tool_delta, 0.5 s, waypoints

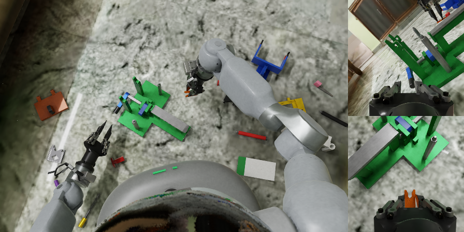R 58 1173 385, -23 97 -9, -24 4 97, 23. L -253 1166 253, 35 25 90, 63 65 -43, 27. Camera 1261, 0 97 24, 100 0 0

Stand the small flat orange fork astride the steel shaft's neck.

R543489468508535499477 L558474430510510527506
